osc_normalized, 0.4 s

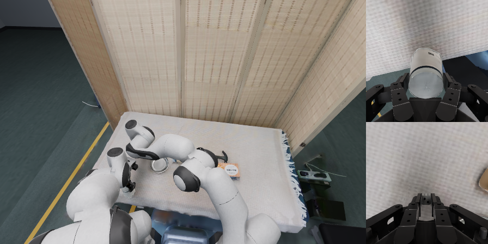R 545 323 60, 12 1 -99, 19 -98 1, 15. L 249 350 114, -16 7 -98, -37 -93 -1, 55. Camera -59 -11 1091, 64 4 -76, 5 -100 -1

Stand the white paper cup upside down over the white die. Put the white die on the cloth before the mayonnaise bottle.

[0.000, 0.000, 0.083, -0.002, 0.003, -0.001, 1.00, 0.003, 0.000, 0.006, 0.000, 0.000, 0.000, -0.29]
